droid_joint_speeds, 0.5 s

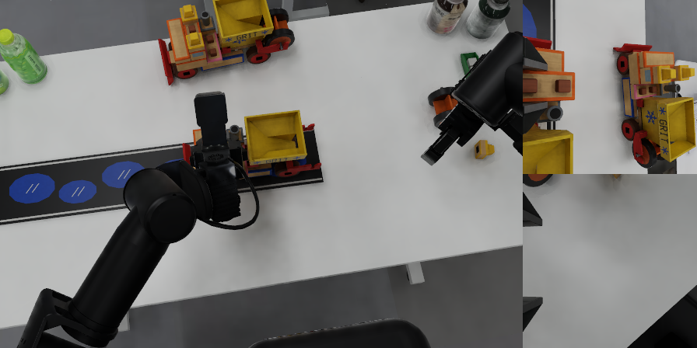R joints -82 -45 104 -69 120 -60 -44, 459 -338 109, -14 25 -96, -62 74 28, 68. L joints -29 22 -40 -99 82 47 68, 519 69 151, 65 -2 -76, -3 -100 0, 31. Camera 140 51 1113, 30 -5 -95, -16 -99 0

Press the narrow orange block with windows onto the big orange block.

[0.02, -0.21, 0.27, 0.05, 0.61, 0.92, -0.28, 0.47, 0.00, 0.00, -0.01, 0.00, 0.00, 0.00, 0.00, 1.00]
